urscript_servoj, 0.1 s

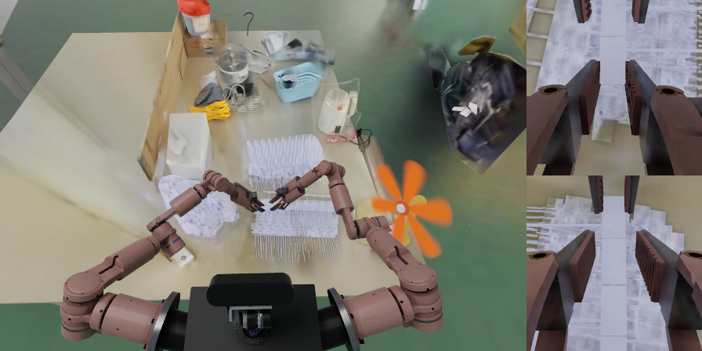R joints -41 88 99 -44 39 90 -85, 503 -80 102, -4 58 -81, 100 6 0, 30. L joints -144 -107 121 -43 -47 63 45, 498 -27 90, 3 -59 -81, -100 -5 1, 18. Camera -138 -23 1267, 57 -1 -82, -2 -100 0
servoj([-0.7111, 1.5425, 1.7198, -0.7756, 0.6889, 1.5704, -1.4908]) # right
rq_move(160) # right
servoj([-2.5134, -1.8678, 2.1166, -0.7431, -0.8223, 1.0963, 0.7869]) # left
rq_move(198) # left

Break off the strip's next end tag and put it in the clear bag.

servoj([-0.7196, 1.5405, 1.7232, -0.7836, 0.6929, 1.5702, -1.4871]) # right
rq_move(154) # right
servoj([-2.4622, -1.8280, 2.1090, -0.8412, -0.8229, 1.1227, 0.7827]) # left
rq_move(236) # left
